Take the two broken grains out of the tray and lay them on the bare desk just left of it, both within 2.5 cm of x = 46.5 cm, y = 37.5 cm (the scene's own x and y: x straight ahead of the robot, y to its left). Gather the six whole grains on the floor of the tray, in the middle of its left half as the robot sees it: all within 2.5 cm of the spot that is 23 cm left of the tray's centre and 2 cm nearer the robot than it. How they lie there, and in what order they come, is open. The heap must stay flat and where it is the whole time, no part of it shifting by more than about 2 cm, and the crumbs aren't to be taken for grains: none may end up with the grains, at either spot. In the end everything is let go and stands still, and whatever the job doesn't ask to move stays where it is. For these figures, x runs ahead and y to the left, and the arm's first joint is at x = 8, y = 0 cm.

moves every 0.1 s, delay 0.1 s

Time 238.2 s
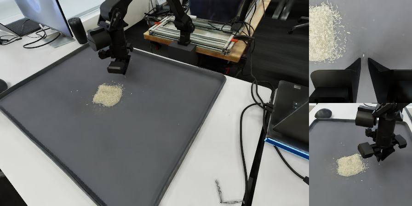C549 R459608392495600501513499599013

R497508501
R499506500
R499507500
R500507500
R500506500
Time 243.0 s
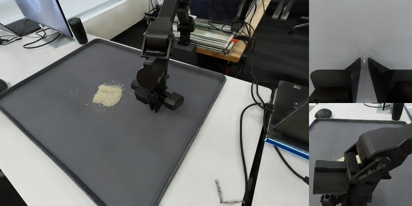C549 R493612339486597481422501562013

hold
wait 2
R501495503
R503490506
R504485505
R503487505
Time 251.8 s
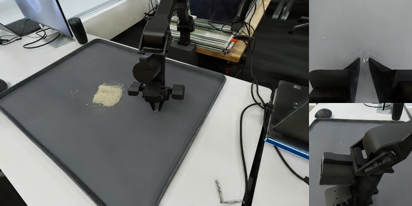C549 R495611339495596474402500518015

hold
hold
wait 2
R500495504
R501491507
R501487508
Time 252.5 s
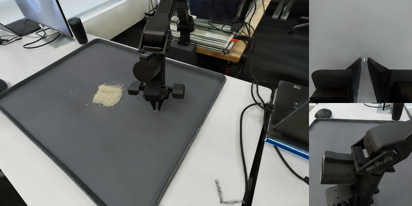C549 R496610340495596473402500518012

R500490506
R500495503
hold
hold
hold
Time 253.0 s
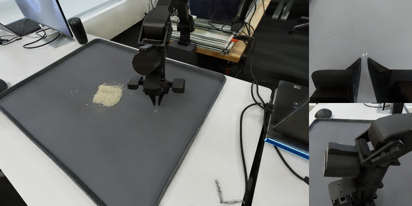C549 R496607342495596473402500518012

R481500513501508500500
R444501545502526499500
R418502574503541498500
R431502569502537499500
R470500534501517500500
R496499506
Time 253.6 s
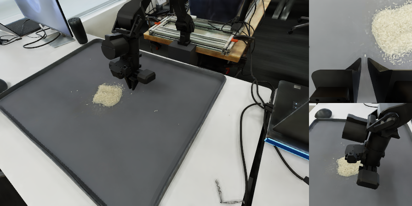C549 R470607366486597481420500560012

R502499498
hold
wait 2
R498505497
R496510495
R495511493
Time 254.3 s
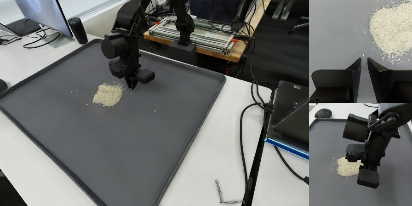C549 R470608365486597481420500560012

R496509494
R497508496
R499507498
R500506499
R501506500
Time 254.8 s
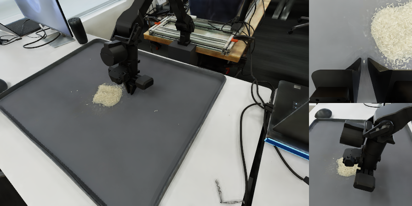C549 R468612363486597481420500560012

R500503499500500500488
R501502500500500500488
hold
R501502500
R502502499
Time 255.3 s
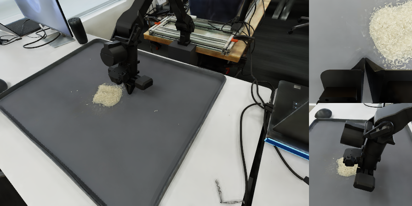C549 R468613364485597481420499560000

R502503500
R503497502
R505491503
R506487505
R504484506
R503485506
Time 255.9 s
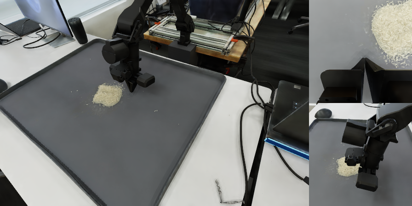C549 R470610365486597481420500559000

R502491504
R500495501
hold
R499497500
R499498501
R498499501
R499498499
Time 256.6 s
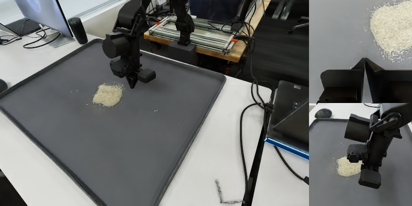C549 R471607366486597481420500559000

R499498500
hold
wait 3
R513501484498495501500
R544502451493482504500
R574501427489472506500
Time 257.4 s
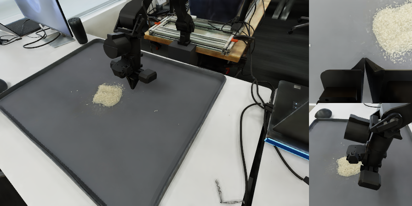C549 R474607362485597478417500556000

R570500438490475505500
R535499471495489502500
R504498494
R497499500
hold
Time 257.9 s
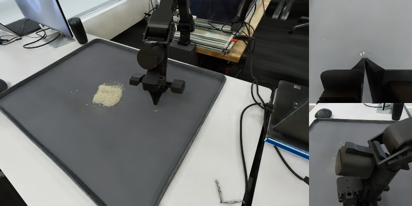C549 R495608343488593465405500532000

hold
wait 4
R499502497
R498504494
R497505493
R498504493
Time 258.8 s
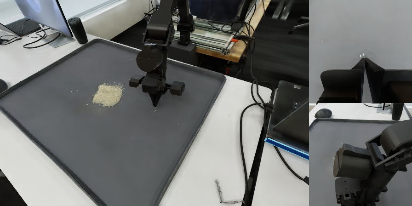C549 R494609342488593465405500532000

R498502496
R499502498
R500504500
R500504500
R500502500500500500514
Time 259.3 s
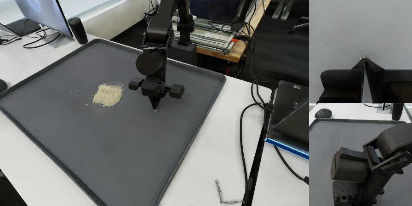C549 R494611341488593465405500532000

R500500500500500500510
R500500499500500500509
R500500500500500500495
hold
hold
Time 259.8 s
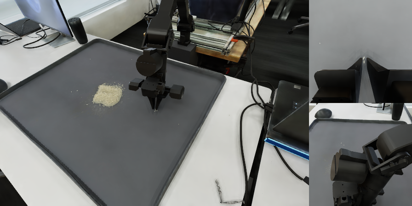C549 R494611341488593465405500532008

hold
hold
R500494503
R502490507
R503489509
R503491507
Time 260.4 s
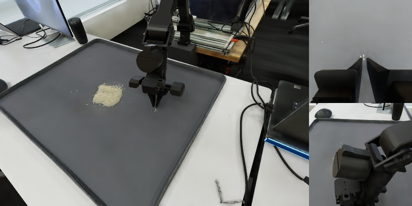C549 R494608342488593465405500532008

R501496504
R501498501
hold
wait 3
R481500499498507502500
R432500496494523506500
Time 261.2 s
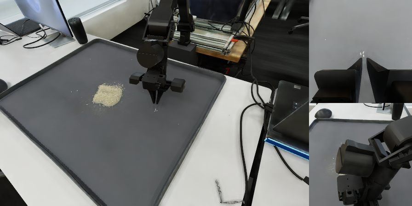C549 R493606343487593465406500534008

R376500503488543511500
R346497520484554514500
R356495536483551514500
R403496533488535510500
R459499516495515504500
